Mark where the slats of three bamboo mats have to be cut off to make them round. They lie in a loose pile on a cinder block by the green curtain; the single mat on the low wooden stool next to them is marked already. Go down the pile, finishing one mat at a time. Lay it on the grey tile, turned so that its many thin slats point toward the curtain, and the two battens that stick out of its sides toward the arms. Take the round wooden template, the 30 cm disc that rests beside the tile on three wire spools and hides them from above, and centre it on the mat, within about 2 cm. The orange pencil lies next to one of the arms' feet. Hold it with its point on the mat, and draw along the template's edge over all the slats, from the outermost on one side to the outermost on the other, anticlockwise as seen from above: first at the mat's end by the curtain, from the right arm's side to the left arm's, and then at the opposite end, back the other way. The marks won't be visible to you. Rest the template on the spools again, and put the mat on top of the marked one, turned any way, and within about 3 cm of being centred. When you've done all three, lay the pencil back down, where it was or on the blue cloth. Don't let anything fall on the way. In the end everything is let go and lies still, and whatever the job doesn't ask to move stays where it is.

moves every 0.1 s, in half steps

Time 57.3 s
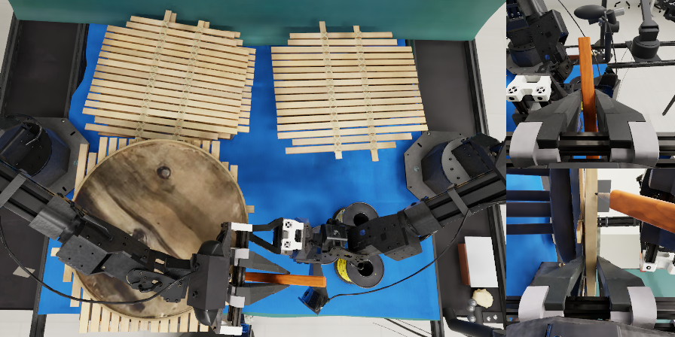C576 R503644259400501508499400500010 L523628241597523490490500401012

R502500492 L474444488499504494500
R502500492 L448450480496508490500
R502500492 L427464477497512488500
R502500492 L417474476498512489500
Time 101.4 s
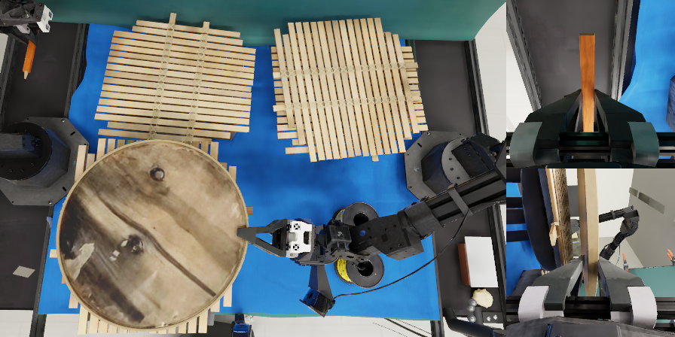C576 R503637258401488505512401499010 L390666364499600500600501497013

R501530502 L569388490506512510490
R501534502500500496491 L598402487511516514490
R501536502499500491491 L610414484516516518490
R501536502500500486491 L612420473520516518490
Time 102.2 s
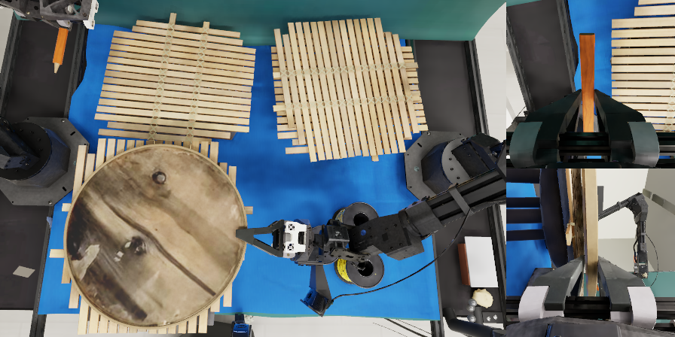C576 R503642257400498505502400500010 L425634351490596525598514486013

R502524503500502488491 L577414427532508487490
R502520503500502493514 L575412423530504484490
R504518502500500496511 L580414424528502485490
R502518503500500496508 L589420435526496489490
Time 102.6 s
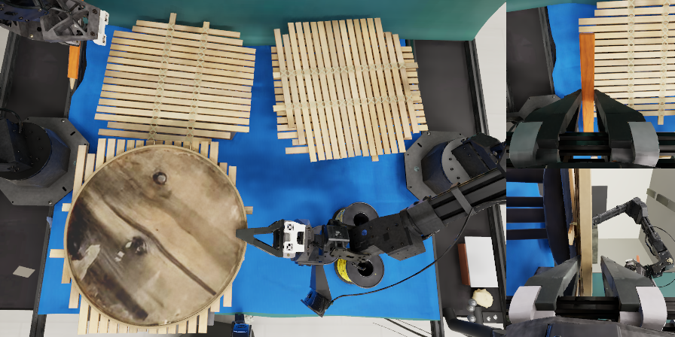C576 R503642257400499505501400500020 L437621338499592539599506487013

R502518503 L600426445526492493490
R503518505 L614434460524486501490
R503516505 L622440469522482505490
R502514503 L628460468521478508490
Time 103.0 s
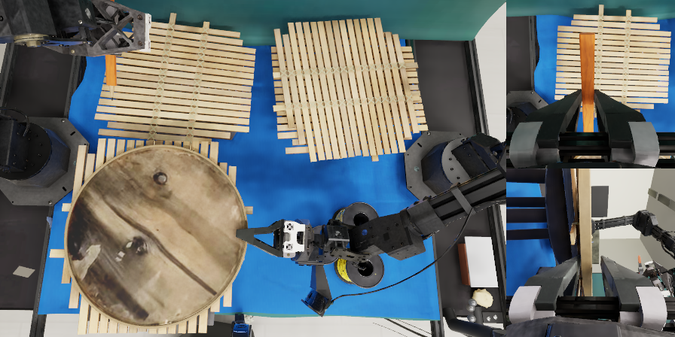C576 R503643258400500505500400501020 L459607329497586551600505498013

R502512503 L630478459521476508490
R502512503 L628498444522476505490
R499510503 L624510435524476504490
R500506500 L614524422524476501490
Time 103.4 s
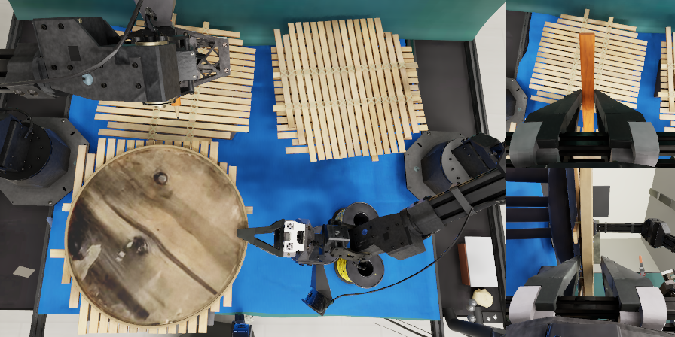C576 R503643258400501505499400501020 L481607319486579559599507514013

R500506500 L603534415525476499490
L584540415524478497490
L567540418523480495490
L540538440517486497490
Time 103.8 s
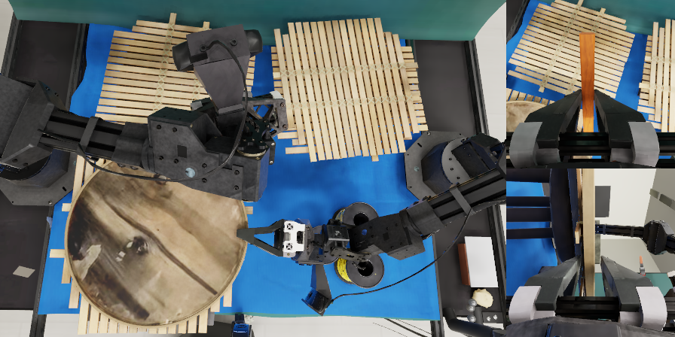C576 R503644258400501505499400501020 L496615304479572567596503527013

L521538459512490497490
L505536481508494497490
L497536492
L492538495
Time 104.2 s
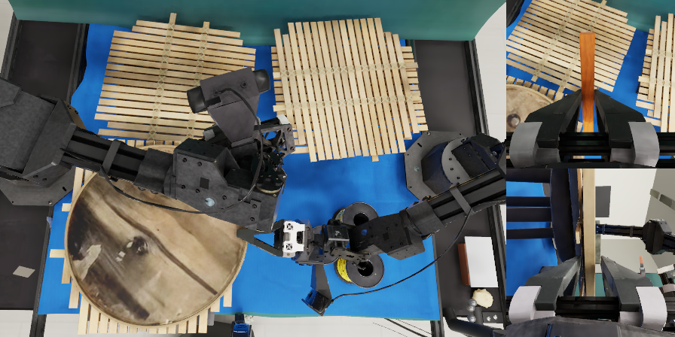C576 R503644258400501505499400501020 L498623300478570568595500531013

L491534496
L490514499
L490498499
L488488500
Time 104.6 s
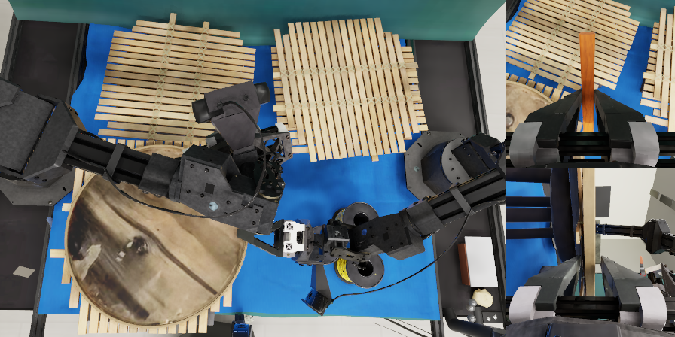C576 R503644258400501505499400501020 L498628300477569568595502530013

L490486499
L490484499
L493484500
L494488501
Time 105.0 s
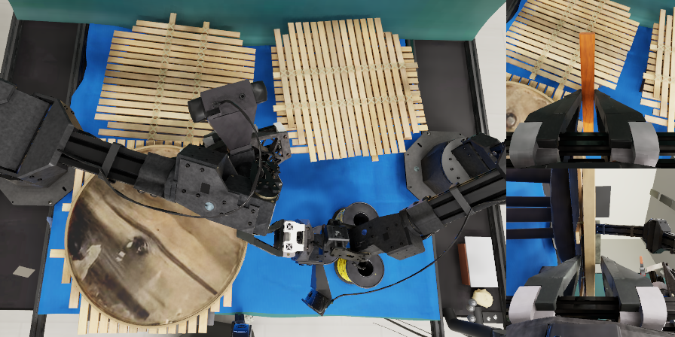C576 R503644258400501505499400501020 L497627300478570568595501530013

L495494503
L498496501
L500498500
L500500500
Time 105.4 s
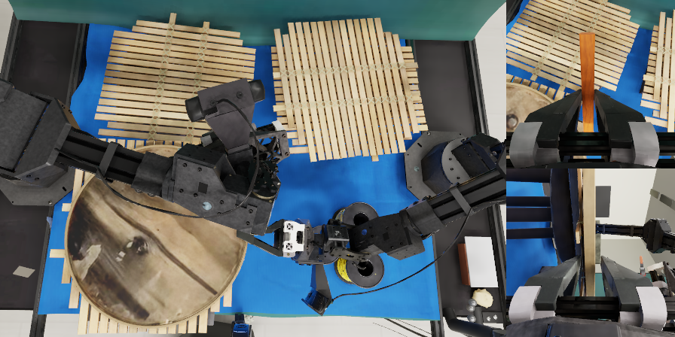C576 R503644258400501505499400501020 L497626300478569569595500530013

hold
R500500500500500500495 L498508497500500500506
R501502497500500500495 L494518494
R500502500500500500492 L494522494
R501502497500500500493 L494524494
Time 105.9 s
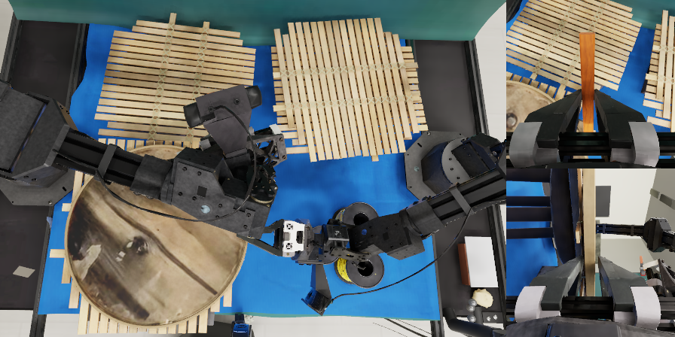C576 R503644258400501505499400501012 L496628299478569569595500531013

R500502500500500500494 L494520501
R499500498500500500495 L493518504
R499500498500500500495 L496514505
R499500498500500500495 L498512501
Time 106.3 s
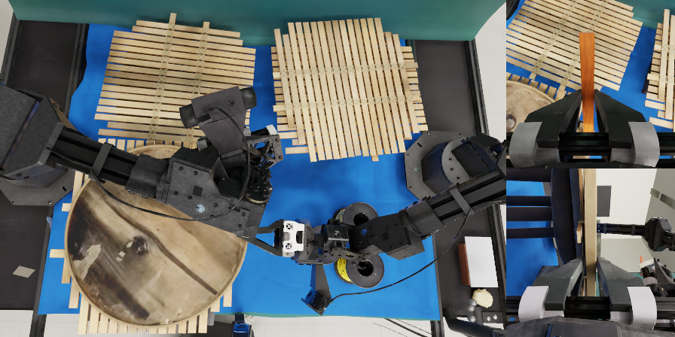C576 R503644258400501505499400501010 L495630300479569569595499530013

R499500498500500500506 L500510500
L500510500
L500508500
L501508502
L500508500
L502506499
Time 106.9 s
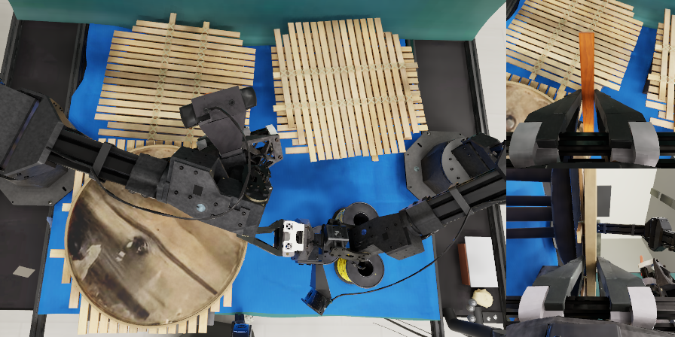C576 R503644258400501505499400501010 L495630300478569569595499531013

L502506499
L502506499
L502506499
L502504499
hold
L502504499
hold
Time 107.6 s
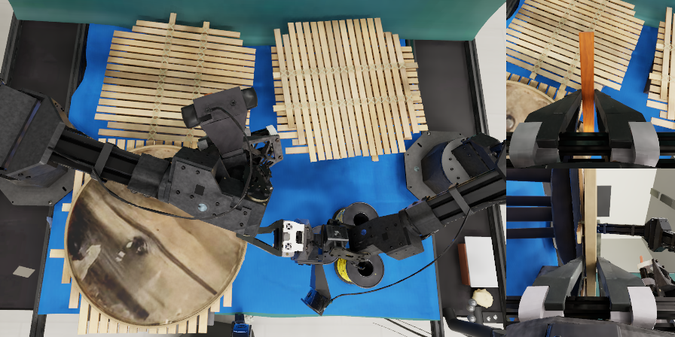C576 R503644258400501505499400501010 L495631300478569569595500531013

hold
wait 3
L490498511
L482498520
L475496527
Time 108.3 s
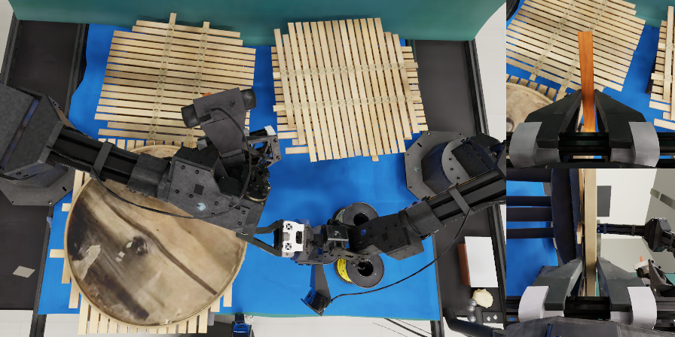C576 R503644258400501505499400501010 L494632301478569569595501530013

L468492532
L466490533499496498500
L465490531
L465488531
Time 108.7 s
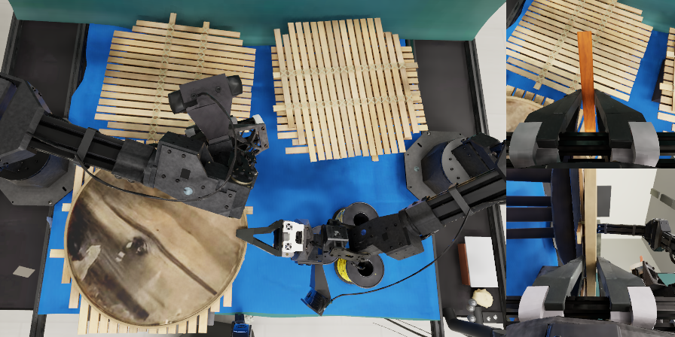C576 R503644258400501505499400501010 L489633306477569569595502531013

L465488531
L464488529
L464490529
L462490526
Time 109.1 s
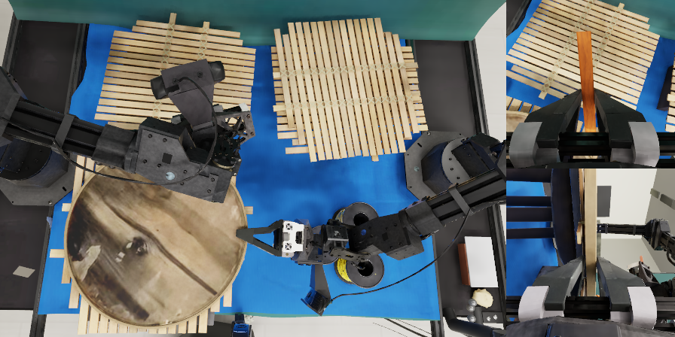C576 R503644258400501505499400501010 L484633310477569569595501531013

L461492524
L462492521
L460492523
L459492521
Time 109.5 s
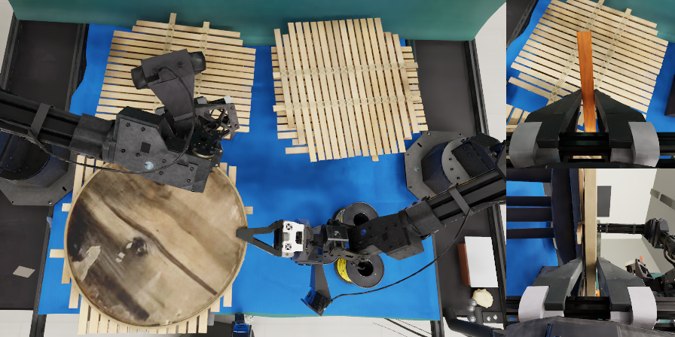C576 R503644258400501505499400500010 L478632313477569569595501531013

L458492519502498499500
L458494516
L460494515
L459496514
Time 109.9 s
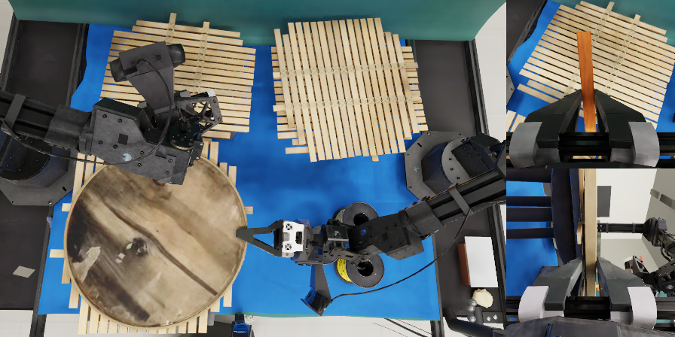C576 R503644258400501505499400500010 L471632315477569569595501531013

L458498512502502499500
L458498512
L459498509502504499500
L459498506502506499500
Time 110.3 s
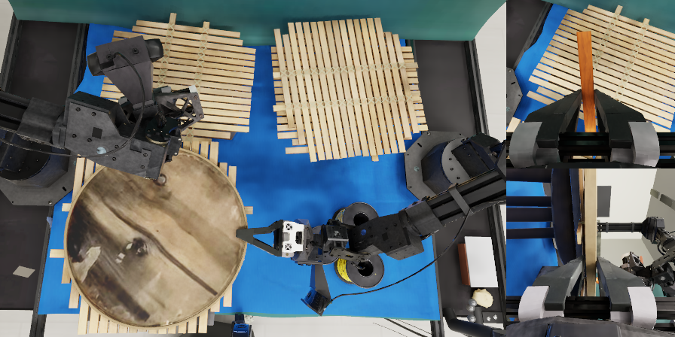C576 R503644258400501505499400500010 L465632316477569569595502530013

L462498503502508499500
L461498501502508499500
L461500498502508499500
L460502496503508501500
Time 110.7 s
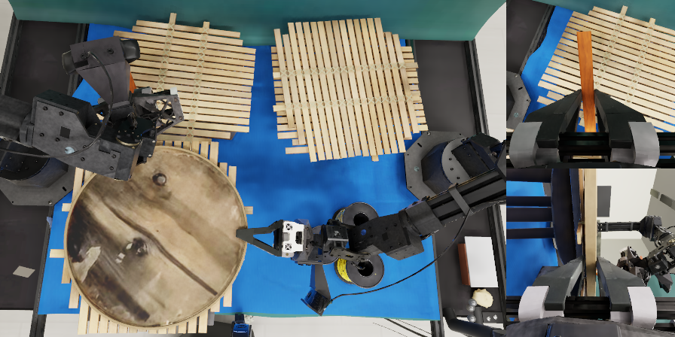C576 R503644258400501505499400500010 L458632316481569570597501525013

L462502495502508499500
L463502493502510499500
L464502492502510499500
L464504487503510501500
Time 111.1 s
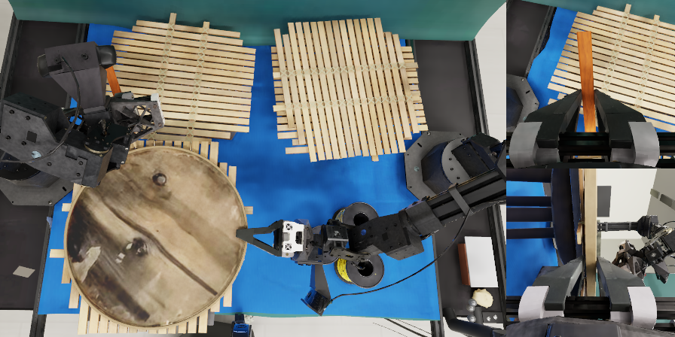C576 R503644258400501505499400500010 L451633315486569571598501519013

L466504486503508501500
L466504483503510501500
L466504483503510501500
L468504480504512502500
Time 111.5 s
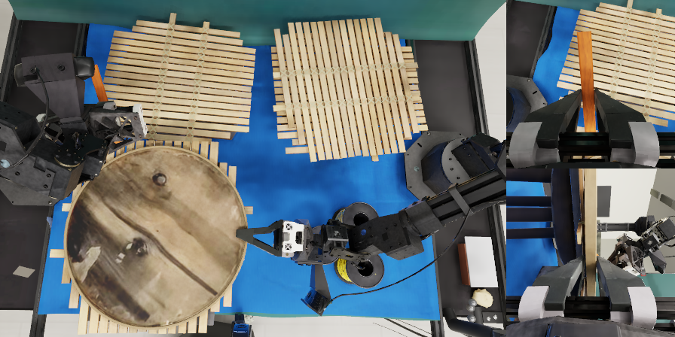C576 R503644258400501505499400500010 L446633311491569572599500513013

L469504477504512502500
L471504476506512501500
L473504475506512501500
L476504473504512502500
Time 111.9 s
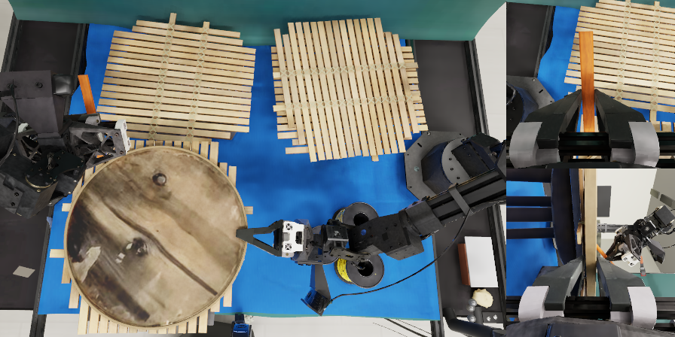C576 R503644258400501505499400500010 L441633307496568573600500505013

L477504470504510502500
L478504469504510502500
L480504468506510501500
L483506468506510501500
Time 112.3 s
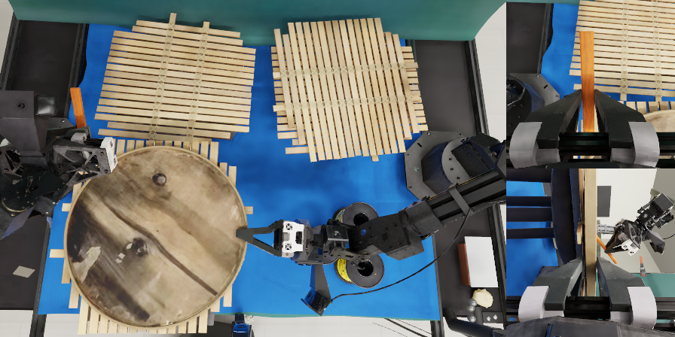C576 R503644258400501505499400500010 L438633301501568574600499499013

L484504467504510502500
L488504465505512504500
L491504466507510503500
L492504465506510501500
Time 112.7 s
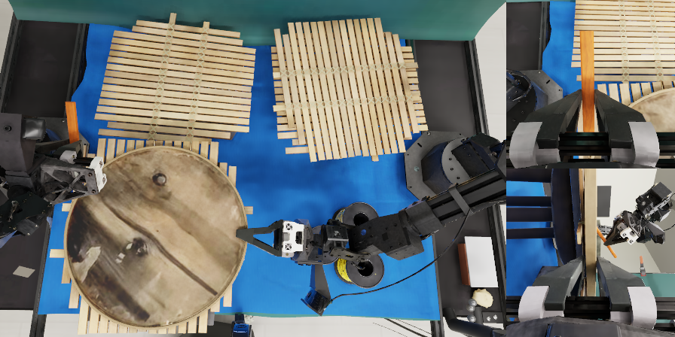C576 R503644258400501505499400500010 L435634295506567574600500492013

L494504464506510501500
L498502473503506501500
L500500486
L501500494
